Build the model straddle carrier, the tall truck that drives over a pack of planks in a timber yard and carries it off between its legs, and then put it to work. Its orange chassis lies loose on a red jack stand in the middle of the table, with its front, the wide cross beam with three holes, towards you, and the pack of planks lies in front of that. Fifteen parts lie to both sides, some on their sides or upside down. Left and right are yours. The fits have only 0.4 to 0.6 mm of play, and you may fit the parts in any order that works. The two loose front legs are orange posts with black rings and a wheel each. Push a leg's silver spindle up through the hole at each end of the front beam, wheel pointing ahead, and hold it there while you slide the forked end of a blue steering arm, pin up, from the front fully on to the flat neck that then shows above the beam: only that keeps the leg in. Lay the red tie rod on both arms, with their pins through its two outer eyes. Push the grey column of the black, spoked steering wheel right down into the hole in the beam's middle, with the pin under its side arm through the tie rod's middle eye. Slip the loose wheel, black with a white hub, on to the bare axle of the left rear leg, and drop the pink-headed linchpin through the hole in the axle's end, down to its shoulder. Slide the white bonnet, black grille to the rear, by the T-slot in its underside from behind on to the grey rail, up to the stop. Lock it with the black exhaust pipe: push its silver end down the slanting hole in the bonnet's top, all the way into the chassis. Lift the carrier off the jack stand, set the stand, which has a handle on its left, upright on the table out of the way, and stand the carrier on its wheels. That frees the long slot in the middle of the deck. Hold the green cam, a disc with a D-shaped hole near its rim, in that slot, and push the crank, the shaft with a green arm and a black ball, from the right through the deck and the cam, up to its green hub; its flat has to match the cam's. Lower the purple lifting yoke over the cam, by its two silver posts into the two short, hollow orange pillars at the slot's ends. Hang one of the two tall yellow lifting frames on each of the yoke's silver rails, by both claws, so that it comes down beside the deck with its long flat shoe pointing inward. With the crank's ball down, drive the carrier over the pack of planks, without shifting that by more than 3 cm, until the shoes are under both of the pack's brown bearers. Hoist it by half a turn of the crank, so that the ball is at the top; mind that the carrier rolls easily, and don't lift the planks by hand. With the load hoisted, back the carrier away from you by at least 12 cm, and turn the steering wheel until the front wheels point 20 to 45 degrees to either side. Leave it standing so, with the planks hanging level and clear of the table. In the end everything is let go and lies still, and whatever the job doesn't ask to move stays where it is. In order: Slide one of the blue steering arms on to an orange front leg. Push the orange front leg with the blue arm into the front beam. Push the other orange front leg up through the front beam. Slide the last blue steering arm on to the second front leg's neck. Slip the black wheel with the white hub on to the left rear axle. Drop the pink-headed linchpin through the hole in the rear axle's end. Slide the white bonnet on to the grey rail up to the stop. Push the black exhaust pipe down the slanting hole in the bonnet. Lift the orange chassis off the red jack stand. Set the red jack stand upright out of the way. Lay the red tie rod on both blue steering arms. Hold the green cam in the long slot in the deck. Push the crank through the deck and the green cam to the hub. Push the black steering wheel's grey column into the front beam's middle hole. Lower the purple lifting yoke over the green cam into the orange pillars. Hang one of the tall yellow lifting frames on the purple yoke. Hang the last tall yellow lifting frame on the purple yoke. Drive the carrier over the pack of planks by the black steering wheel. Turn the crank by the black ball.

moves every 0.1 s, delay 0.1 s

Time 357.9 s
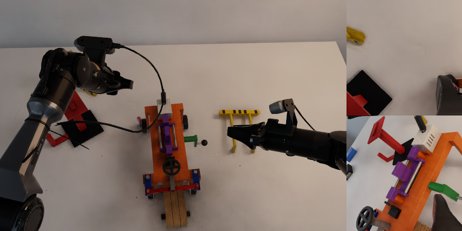C557 R532659341417537541555567550022 L461656373518585550597493477022

L472502530508511496500
L472502529510512496500
L471503529511512497500
L472503528512512497500
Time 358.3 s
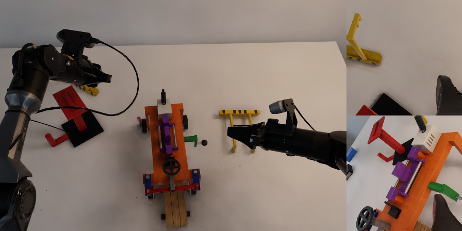C557 R532659341417537541555567550022 L450658382527580553594491466022

L470505527512511498500
L470506526513510498500
L472506523512508498500
L481503518510506498500
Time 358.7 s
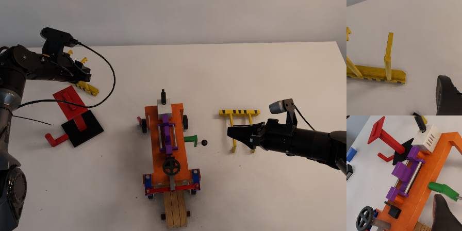C557 R532659341417537541555567550022 L439662390535574558589493455022

L485503514508505499500
L487502512508504499500
L488502511507503500500
L489502509506502500500
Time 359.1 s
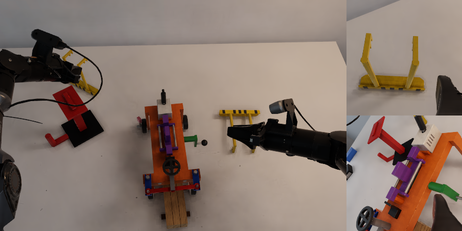C557 R532659341417537541555567550022 L433665394538569561587496450022

L490502508505501500500
L493500507505501499500
L494500506505501499500
L494500506504501499500
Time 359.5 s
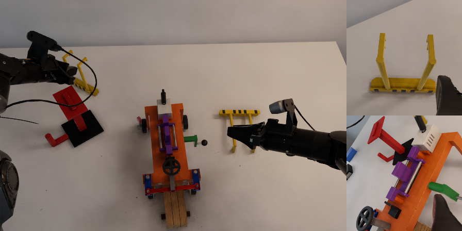C557 R532659341417537541555567550022 L429667396539567564586499449022

L494502505503501499500
L495502505503501499500
L497499504
L499496503
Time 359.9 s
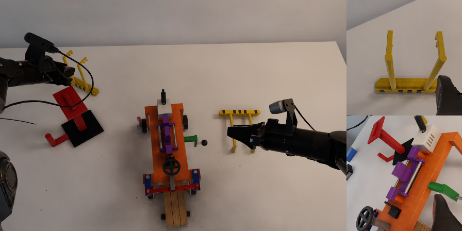C557 R532659341417537541555567550022 L427668396539566564586499448022

L500495503
L501495503
L501495502
L501496502
L500496502
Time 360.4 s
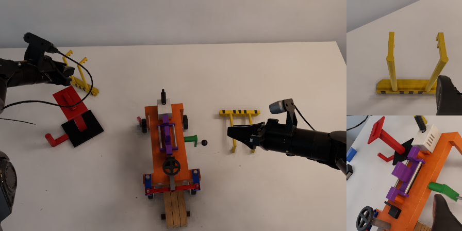C557 R532659341417537541555567550022 L427668397540565565585500448022

L500497501
hold
hold
hold
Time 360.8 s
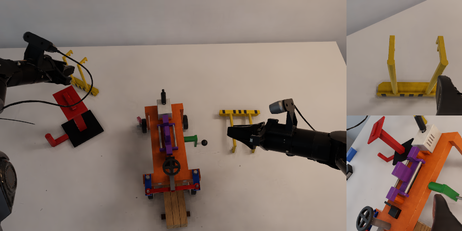C557 R532659341417537541555567550022 L427668397540564566585500448022

L503506506
L506511511
L506511510
L507513510
L509512509
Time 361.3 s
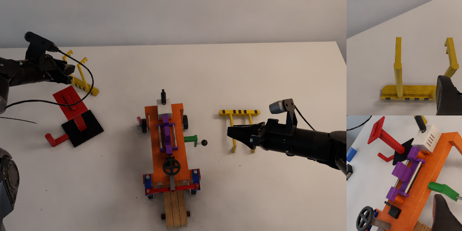C557 R532659341417537541555567550022 L427670400540563567586501448022

L509511509
L508509506
L507508505
L506508505
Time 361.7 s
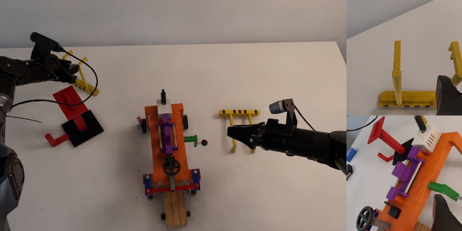C557 R532659341417537541555567550022 L428672403540563567586500448022

L506508506
L507508505
L507508504
L506507504
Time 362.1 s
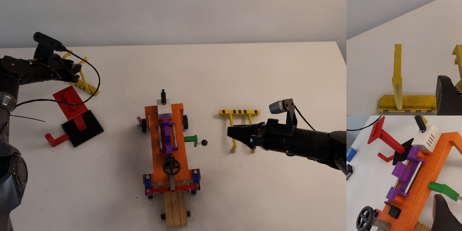C557 R532659341417537541555567550022 L429674405540563567586500448022

L505505502
L504504501
L504504500
L503503500
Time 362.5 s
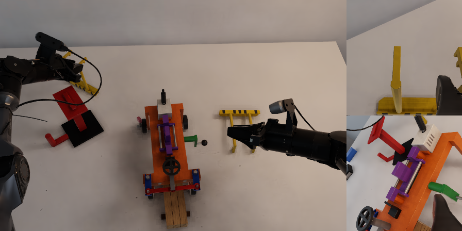C557 R532659341417537541555567550022 L430675405540563567586500448022

L503503499
L503503499499500500495
L503503499499500500495
L502503499
L501502499
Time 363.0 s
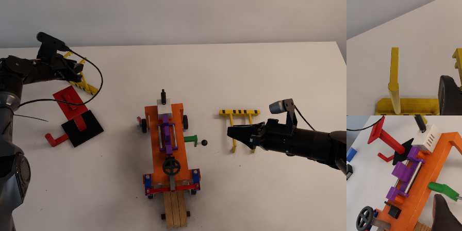C557 R532659341417537541555567550022 L431675406540563566586500448017

L500502499
hold
L500501500500500500483
L500500500500500500483
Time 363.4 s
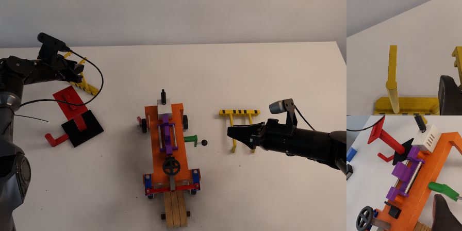C557 R532659341417537541555567550022 L431676405540564566586500448012

L500500500500500500494
L500500500500500500494
L500499500500500500494
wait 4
L500490500
L500480499
L509472492502503504494
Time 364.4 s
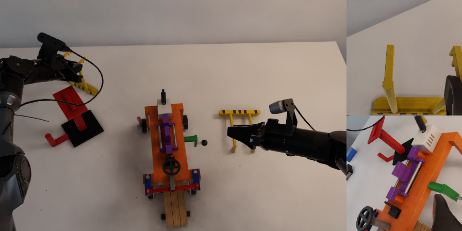C557 R532659341417537541555567550022 L430675405539564566586500449008

L519468484505507508494
L528467477506510509494
L532465475507511508494
L531466475507511506494
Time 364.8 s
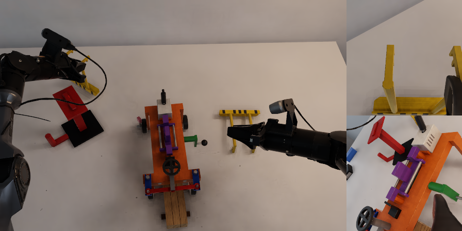C557 R532659341417537541555567550022 L436669400540566564582505443008

L521473482506507504494
L520476481505508503494
L523476477504508501494
L528474472504510501494
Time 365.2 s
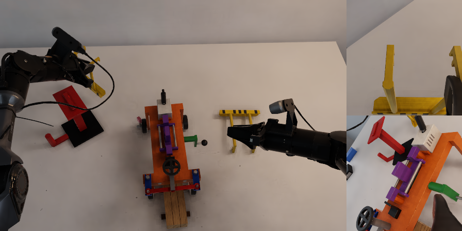C557 R532659341417537541555567550022 L444663393543566562576511436008

L524476478504508500494
L523477475504509500494
L524479470502510499494
L527479464502512499494
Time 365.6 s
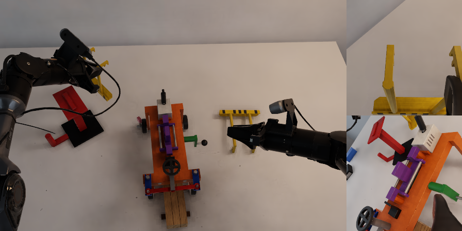C557 R532659341417537541555567550022 L451658386547565560570514430008

L523481472502510499494
L522483469501510499494
L521485465501511498494
L523486458500513498494
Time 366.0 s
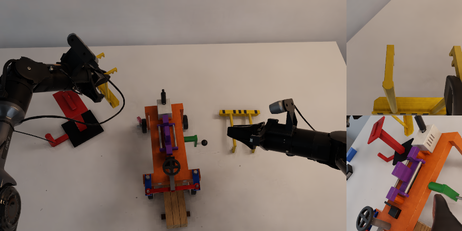C557 R532659341417537541555567550022 L458654377552565555562515423008

L519487467501511498494
L518489466501511499494
L518492462501511499494
L519493456500513499494
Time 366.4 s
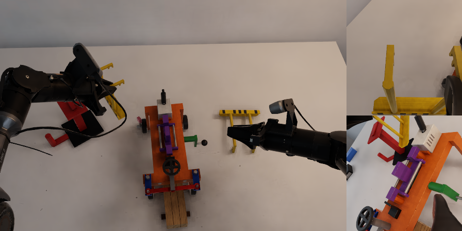C557 R532659341417537541555567550022 L463653366558565549554514417008

L516492465500511498494
L515496465500511498494
L514501461500512499494
L515504455500514499494
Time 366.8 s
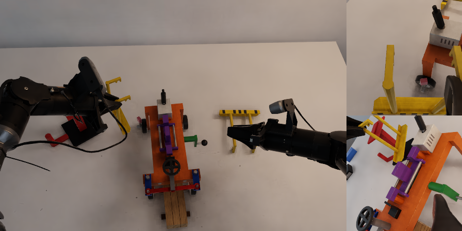C557 R532659341417537541555567550022 L467653355563566542545513412008

L512501465500512499494
L513506467499512498494
L513512467499513498494
L514517464498515498494
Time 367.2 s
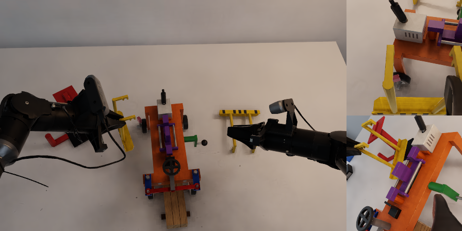C557 R532659341417537541555567550022 L470657345567567533534512407008

L518522471497516497494
L519522480497515496494
L517518488497512496494
L517517495497509496494
